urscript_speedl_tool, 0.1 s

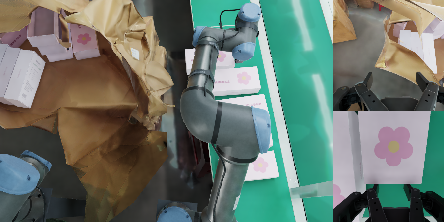R 246 1181 654, 0 100 0, -7 0 100, 53. L -838 801 401, 2 87 49, 100 2 -7, 87. Camera 1228, -5 95 32, 100 6 0

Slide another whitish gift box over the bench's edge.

speedl(in_tool([-0.016, -0.001, -0.056, 0.00, 0.00, 0.00]), a=5) # right
rq_move(101) # right
speedl(in_tool([0.000, 0.000, 0.000, 0.00, 0.00, 0.00]), a=5) # left
rq_move(1) # left
